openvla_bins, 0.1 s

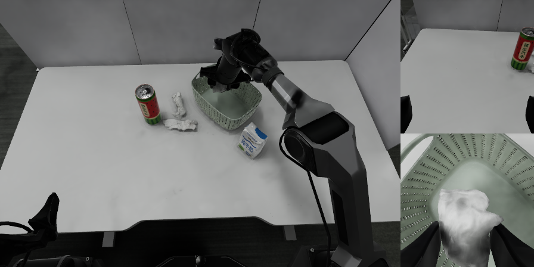R 63 -151 731, -11 19 98, 99 13 9, 43. L -313 124 411, -9 -58 81, 99 -9 4, 100. Camera 678, 0 -47 -88

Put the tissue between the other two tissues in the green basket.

128 130 137 126 130 131 99 128 128 128 128 128 128 255
